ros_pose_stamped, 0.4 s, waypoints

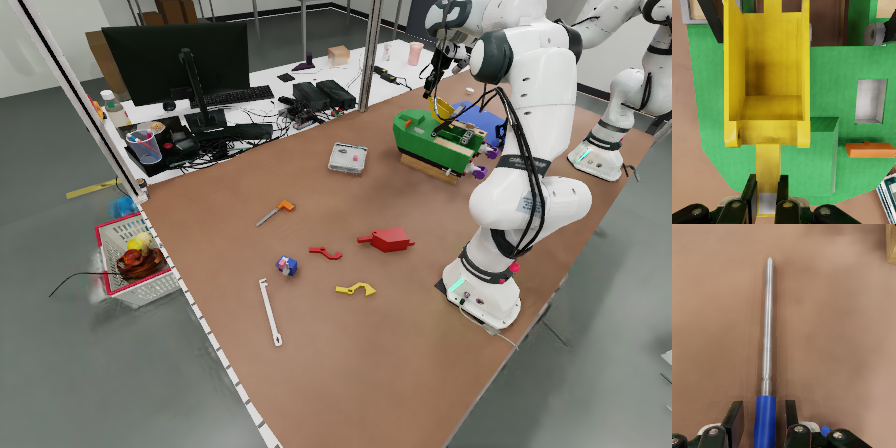R 300 -296 20, -30 58 -76, 89 45 0, 33. L 587 63 252, 11 4 -99, -23 97 1, 16. Camera -50 1170 752, 47 -48 -74, -66 -75 7
right_pose: {position: {x: 0.3002, y: -0.2960, z: 0.0196}, orientation: {x: -0.491, y: -0.798, z: -0.182, w: 0.299}}
right_gripper: {position: 0.0332}
left_pose: {position: {x: 0.5867, y: 0.0634, z: 0.2518}, orientation: {x: -0.113, y: 0.992, z: 0.012, w: 0.058}}
left_gripper: {position: 0.0162}

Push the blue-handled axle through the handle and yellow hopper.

right_pose: {position: {x: 0.3001, y: -0.2960, z: 0.0199}, orientation: {x: -0.491, y: -0.798, z: -0.182, w: 0.299}}
right_gripper: {position: 0.0004}
left_pose: {position: {x: 0.5866, y: 0.0645, z: 0.2555}, orientation: {x: -0.114, y: 0.991, z: -0.004, w: 0.067}}
left_gripper: {position: 0.0000}
